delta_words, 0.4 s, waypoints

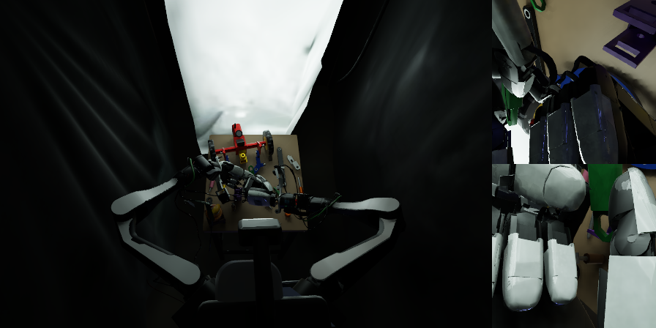R 35 1040 512, -24 79 57, 97 13 23, 20, tips 49 91 60, 51 46 66, 27 74 -2, 39 71 -18, 48 69 -36. L 30 1038 516, 97 12 20, -19 91 37, 13, tips 33 -97 63, 36 -47 71, 25 -74 9, 40 -72 -4, 57 -69 -15. Camera 1163, 1 87 49, 100 -1 0

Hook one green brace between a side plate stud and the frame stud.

R right 1 up 1 away 1 tipaway 0 open 17t500506502i500497501 L away 1 tipaway 0 close 13t500501500i500500500
